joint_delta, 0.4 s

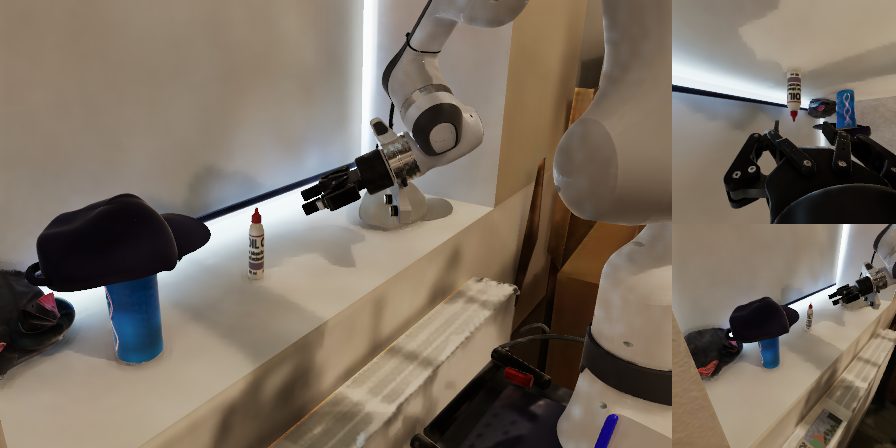R joints -42 27 10 -121 87 123 -145, 607 -154 149, 69 60 -41, -66 75 0, 75. Camera -60 630 497, 57 -74 -35, -80 -60 0

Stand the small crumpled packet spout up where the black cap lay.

done
